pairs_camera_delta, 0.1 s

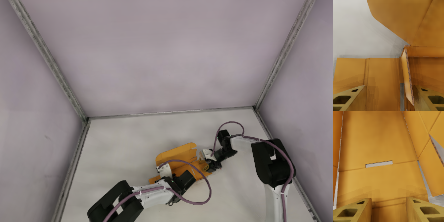R 188 288 911, -73 58 37, -23 -71 66, 32. L -10 339 850, -23 8 97, 93 -28 25, 43. Camera 884, -3 -68 -73

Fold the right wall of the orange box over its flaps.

R: position x=+4 y=+11 z=+6 rotation rx=-0.4 ry=+1.4 rz=-2.2 grip=-1 | L: position x=-6 y=-5 z=-2 rotation rx=+0.8 ry=+0.2 rz=-0.5 grip=+1
